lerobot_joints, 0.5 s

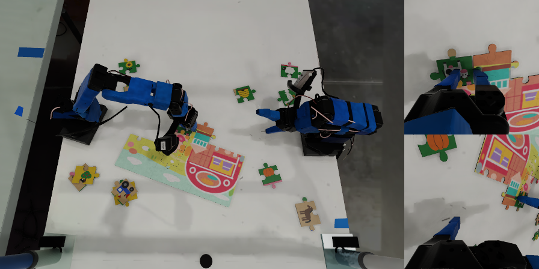R joints 2 -101 88 68 5, -4 -168 58, -2 58 -82, -7 81 58, 114. L joints -14 38 -19 62 -19, 1 27 17, 0 -15 -99, -36 -92 14, 17. Camera -262 -18 636, 37 2 -93, 8 -100 1
{"right_j1.pos": 2.5, "right_j2.pos": -101.1, "right_j3.pos": 87.6, "right_j4.pos": 68.3, "right_j5.pos": 5.2, "right_grip.pos": 100, "left_j1.pos": -13.9, "left_j2.pos": 38.2, "left_j3.pos": -18.7, "left_j4.pos": 62.1, "left_j5.pos": -19.5, "left_grip.pos": 15}

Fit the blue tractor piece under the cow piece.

{"right_j1.pos": 2.5, "right_j2.pos": -101.1, "right_j3.pos": 87.6, "right_j4.pos": 68.3, "right_j5.pos": 5.2, "right_grip.pos": 100, "left_j1.pos": -14.0, "left_j2.pos": 43.2, "left_j3.pos": -34.6, "left_j4.pos": 75.6, "left_j5.pos": -19.4, "left_grip.pos": 15}
